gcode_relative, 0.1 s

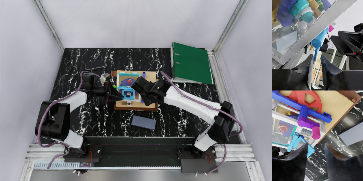R 248 -28 198, 57 -3 -82, -74 -46 -49, 34. L 261 99 164, 16 -94 -29, 14 -27 95, 17. Camera -178 10 968, 51 1 -86, 0 -100 -1

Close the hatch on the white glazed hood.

T1 G91 G1 X0.0 Y0.0 Z0.0 A0.0 B0.0 C0.0 S34.0
T2 G91 G1 X0.2 Y-0.2 Z-1.4 A0.3 B-1.6 C-0.4 S16.6
